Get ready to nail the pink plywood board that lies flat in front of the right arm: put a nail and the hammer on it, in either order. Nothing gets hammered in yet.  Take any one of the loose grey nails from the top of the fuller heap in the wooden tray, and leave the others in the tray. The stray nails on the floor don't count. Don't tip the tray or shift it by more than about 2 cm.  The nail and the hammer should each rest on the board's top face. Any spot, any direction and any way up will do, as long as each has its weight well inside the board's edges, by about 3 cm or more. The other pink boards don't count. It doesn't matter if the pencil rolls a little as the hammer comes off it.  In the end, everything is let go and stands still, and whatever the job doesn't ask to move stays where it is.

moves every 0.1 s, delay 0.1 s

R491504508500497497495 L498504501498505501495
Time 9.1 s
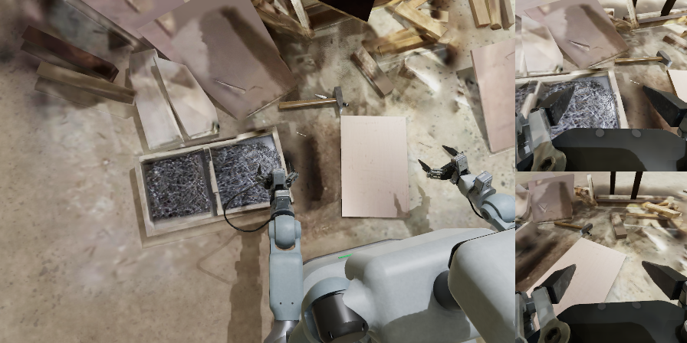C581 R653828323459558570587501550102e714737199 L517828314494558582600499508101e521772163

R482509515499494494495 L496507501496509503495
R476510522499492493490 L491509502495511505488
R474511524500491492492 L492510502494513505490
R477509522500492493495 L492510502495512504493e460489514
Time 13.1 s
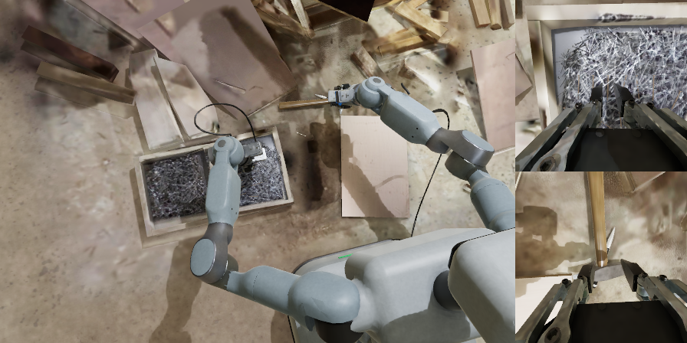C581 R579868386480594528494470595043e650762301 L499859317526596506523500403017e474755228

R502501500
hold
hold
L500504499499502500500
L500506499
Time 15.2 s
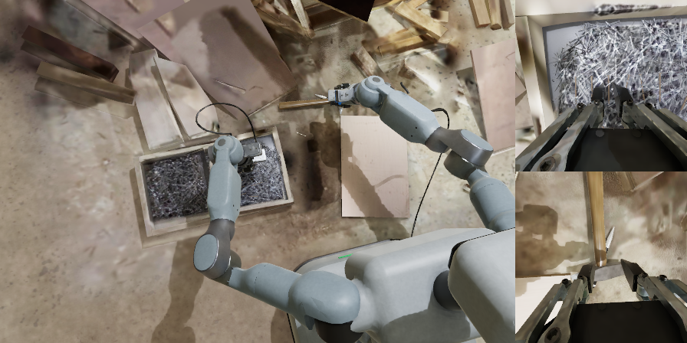C581 R579868387481594528493470595043e649762302 L499863317527596504519499402014e476756231

L500504498500500500495
L500504498499500500495
L500504498499500500495
L500504497
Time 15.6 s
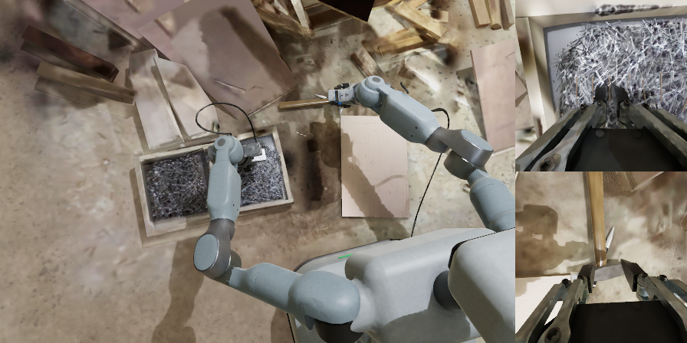C581 R579868387481594528493470595043e649762302 L499863317527596504518499402008e476756231

L500504497
L500504497
L499504497
L499504497
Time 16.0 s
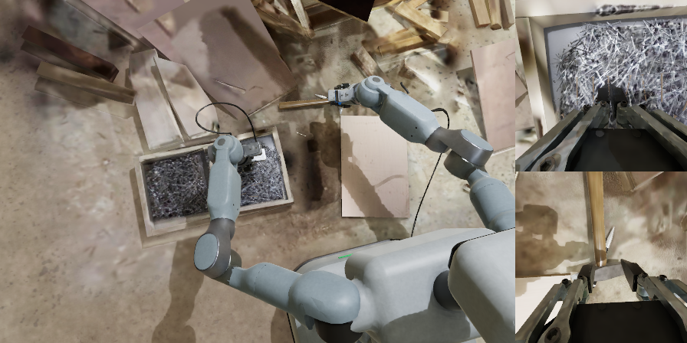C581 R579868387481594528493470595043e649762302 L499863318527596504518499402004e476756231

L500503496
L500503496499499501496
L500503497
L500504496
L499503496
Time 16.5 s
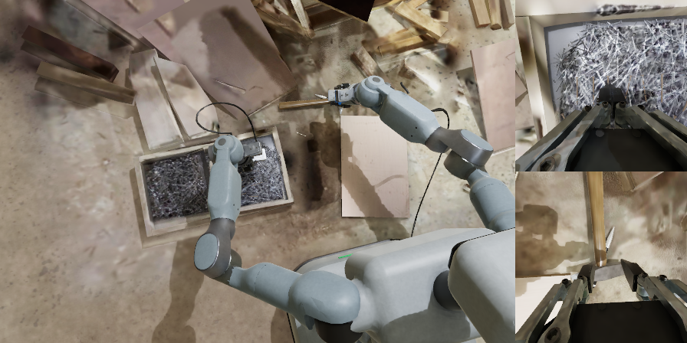C581 R579868387481594528493470595043e649762302 L499863318527596504519499402001e476756231

L499503496
L499496496500500500509
L500488496
L500478497
L501470501
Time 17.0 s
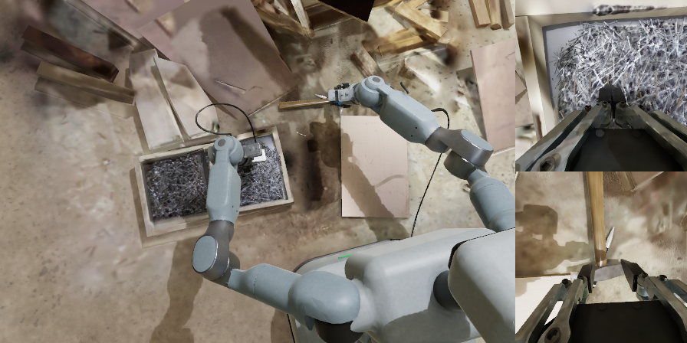C581 R579868387481594528493470595043e649762302 L499861316526596503519498402001e475755229

L501479503
L501490504
L502498501
hold
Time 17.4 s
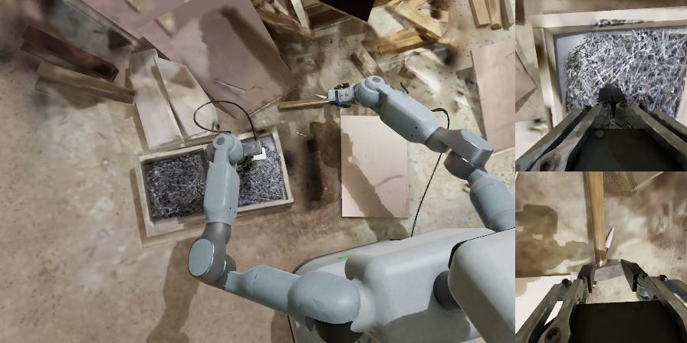C581 R579868387481594528493470595043e649762302 L499855316526596504519499402001e473753228

hold
R499510500
R498521499
R498524500
R500523501
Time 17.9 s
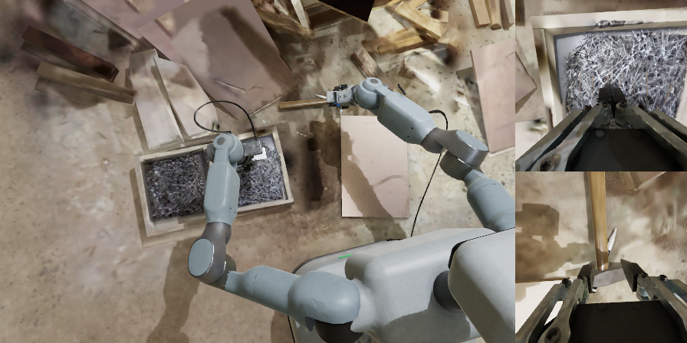C581 R578871387480594528493470595043e646762301 L499854316527596504519499402001e473753228

R502517503500501499493
R502512504501501499493
R502506503501501500460
R501502501500500500462
